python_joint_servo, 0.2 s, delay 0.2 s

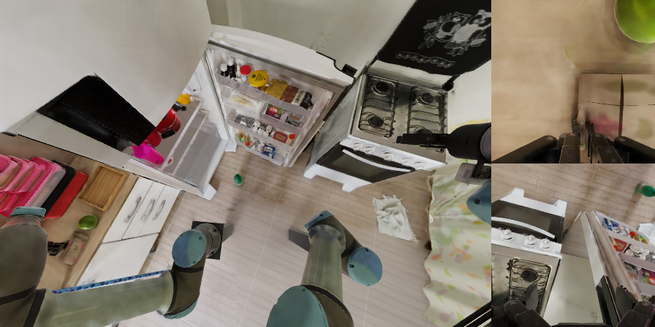R joints 44 -126 111 -96 -71 -40, 376 -373 410, 46 0 -89, 3 100 2, 87. L joints 176 -52 87 -125 -90 -82, -87 997 20, 0 1 -100, -19 -98 -1, 9. Camera 126 82 850, 31 7 -95, 9 -100 -4
right.servo_j([0.766, -2.198, 1.942, -1.674, -1.239, -0.694])
right.gripper.move(0.087)
left.servo_j([3.074, -0.912, 1.510, -2.190, -1.576, -1.432])
left.gripper.move(0.009)

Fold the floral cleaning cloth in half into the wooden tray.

left.servo_j([3.074, -0.941, 1.518, -2.166, -1.576, -1.432])
left.gripper.move(0.000)
